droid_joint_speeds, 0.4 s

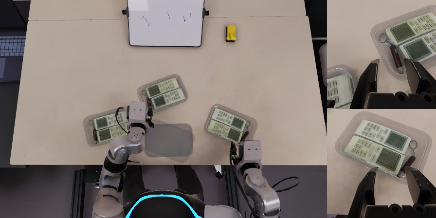R joints 24 -41 -39 -50 75 69 -15, 191 -252 65, 73 1 -68, 3 -100 2, 35. L joints -30 15 -10 -25 -66 71 58, 325 67 56, 76 -10 -64, -11 -99 3, 36. Camera 153 -13 846, 21 1 -98, -2 -100 -2

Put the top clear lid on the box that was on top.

[0.04, -0.51, -0.08, 0.01, 0.02, 0.07, 0.60, 0.58, 0.43, 0.37, -0.09, -0.46, 0.07, -0.20, -0.47, 0.58]
